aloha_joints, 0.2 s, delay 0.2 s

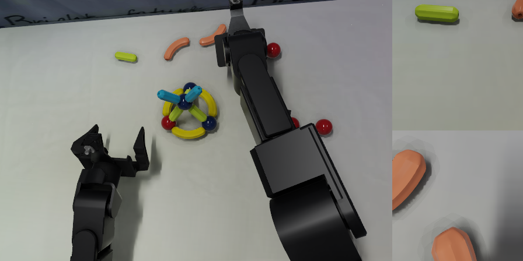R joints -54 -10 29 -29 -20 -11 51, 662 5 29, 49 12 -86, 21 -98 -2, 21. L joints -5 -5 2 106 5 0 -33, 434 240 65, 93 2 -38, 2 -100 -1, 99. Camera 288 -26 752, 23 14 -96, 10 -99 -12
[-0.093, -0.088, 0.030, 1.845, 0.080, 0.008, -0.568, 0.99, -0.934, -0.182, 0.502, -0.511, -0.347, -0.195, 0.896, 0.21]

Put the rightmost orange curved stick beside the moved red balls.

[-0.092, -0.093, 0.034, 1.846, 0.085, 0.005, -0.571, 0.99, -0.737, -0.058, 0.541, -0.991, -0.290, -0.258, 1.105, 0.05]
